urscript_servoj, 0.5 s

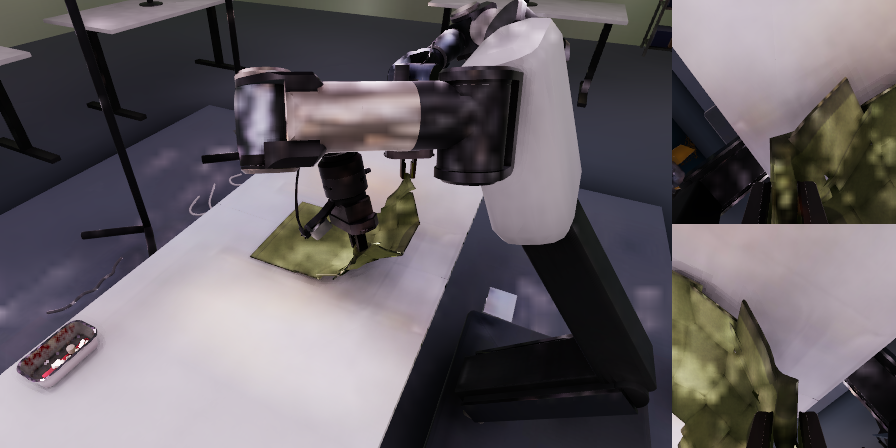R joints -61 -77 61 -138 -74 68 45, 188 -156 168, -13 22 -97, -86 -52 0, 12. L joints -101 64 -98 -126 93 71 -52, 183 161 168, -31 10 -95, 79 -52 -32, 12. Camera -84 792 755, 36 -70 -61, -89 -46 0
servoj([-1.0605, -1.3484, 1.0728, -2.4078, -1.2995, 1.1804, 0.7881]) # right
rq_move(188) # right
servoj([-1.7582, 1.1162, -1.7101, -2.2025, 1.6248, 1.2479, -0.9113]) # left
rq_move(188) # left

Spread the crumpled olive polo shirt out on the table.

servoj([-1.0518, -1.3463, 1.0795, -2.4111, -1.2879, 1.1821, 0.8050]) # right
rq_move(207) # right
servoj([-1.7327, 1.1238, -1.7035, -2.2171, 1.5953, 1.2495, -0.9463]) # left
rq_move(212) # left
